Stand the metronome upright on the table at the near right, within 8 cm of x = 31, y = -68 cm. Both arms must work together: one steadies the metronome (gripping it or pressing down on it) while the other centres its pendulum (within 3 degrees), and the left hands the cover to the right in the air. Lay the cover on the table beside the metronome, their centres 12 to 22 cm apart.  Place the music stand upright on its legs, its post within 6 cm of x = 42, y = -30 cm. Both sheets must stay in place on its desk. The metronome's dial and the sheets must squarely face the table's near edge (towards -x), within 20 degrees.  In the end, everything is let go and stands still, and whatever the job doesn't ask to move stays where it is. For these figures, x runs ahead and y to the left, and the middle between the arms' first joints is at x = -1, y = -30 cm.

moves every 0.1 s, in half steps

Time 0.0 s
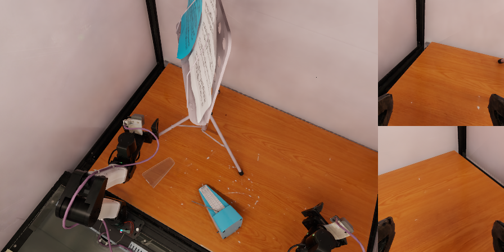C564 R624733280571531564563513424089 L459731374526523594596483478088

R485496501494490501461 L496496488495504503460
R467492501488482499461 L495492478491508505460
R442484501479468499474 L493482461484514508460
R423474503475456495500 L490476449480518510460
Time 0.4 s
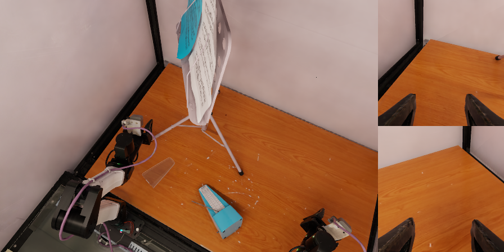C564 R621733279567534565566511426051 L459730371527526593596483477045

R405474508469446496500 L491482439472524515460
R399476514464440496500 L496490435466528517473
R396476513460438496500 L510492427461532520493
R395478509458438497500 L520496416456534520500
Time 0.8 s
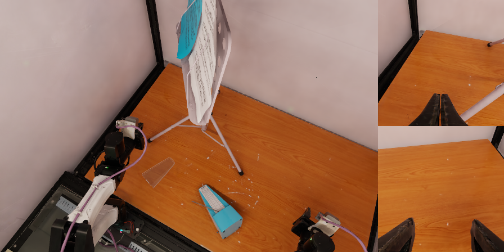C564 R609729280551542575582502443051 L456724363533536587595485471000

R392480504458438497500 L545506396449540524500
R390482500458438497500 L564512379443542525500
R388486497458438497500 L588520360438546527500
R386486493460438496500 L600524345435548531500
